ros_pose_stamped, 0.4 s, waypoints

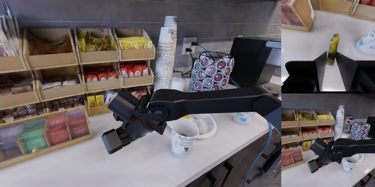R 445 425 49, 59 14 -79, 21 -98 -1, 20. Camera 99 537 417, 80 -38 -47, -43 -90 2
pose: {position: {x: 0.4455, y: 0.4255, z: 0.0486}, orientation: {x: -0.942, y: -0.097, z: -0.319, w: 0.040}}
gripper: {position: 0.0204}

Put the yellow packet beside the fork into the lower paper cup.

pose: {position: {x: 0.4642, y: 0.4120, z: 0.0996}, orientation: {x: -0.938, y: 0.074, z: -0.299, w: 0.160}}
gripper: {position: 0.0159}
